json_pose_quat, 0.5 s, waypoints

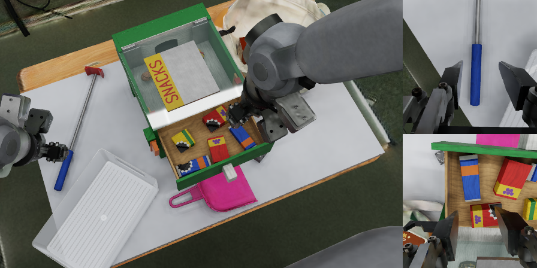R 413 -162 190, 18 5 -98, -24 97 0, 43. L 534 226 84, 27 -16 -95, -52 -85 0, 41. Camera 107 48 979, 36 -14 -92, -37 -93 0
{"right": {"position": [0.413, -0.162, 0.190], "rotation": [0.092, -0.120, 0.988, 0.013], "gripper": 0.043}, "left": {"position": [0.534, 0.226, 0.084], "rotation": [0.044, 0.950, -0.268, 0.153], "gripper": 0.041}}

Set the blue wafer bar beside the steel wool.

{"right": {"position": [0.410, -0.164, 0.116], "rotation": [0.085, -0.120, 0.989, 0.012], "gripper": 0.038}, "left": {"position": [0.533, 0.226, 0.084], "gripper": 0.042}}
